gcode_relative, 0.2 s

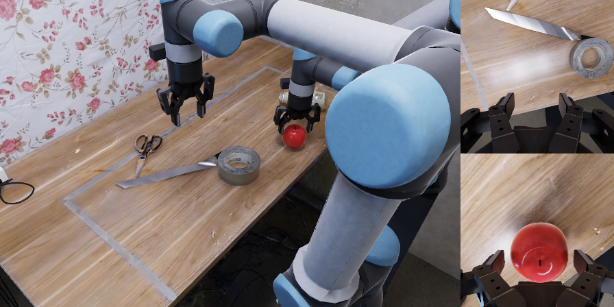R 385 -134 63, 0 0 -100, -68 -74 0, 85. L 469 262 303, 0 0 -100, -28 -96 0, 56. Camera -64 775 824, 47 -59 -66, -78 -63 1

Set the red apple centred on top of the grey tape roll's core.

T1 G91 G1 X-0.1 Y-0.2 Z-12.2
T2 G91 G1 X0.3 Y-0.1 Z-0.1 A0.0 B0.0 C0.0 S56.3
